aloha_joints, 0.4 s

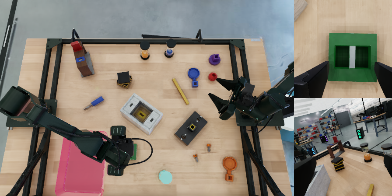R joints 42 0 0 10 72 6, 49 -260 205, 54 84 4, 82 -51 -28, 80. L joints -28 108 68 -31 -11 -25, -167 90 34, 2 -37 -93, -100 3 -3, 54. Camera -226 -8 932, 31 0 -95, 0 -100 -1
[-0.482, 1.889, 1.191, -0.534, -0.191, -0.434, 0.68, 0.728, 0.006, 0.004, 0.175, 1.260, 0.103, 1.00]

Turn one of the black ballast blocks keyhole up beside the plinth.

[-0.487, 1.868, 1.195, -0.562, -0.191, -0.437, 0.69, 0.728, 0.006, 0.004, 0.175, 1.260, 0.103, 1.00]
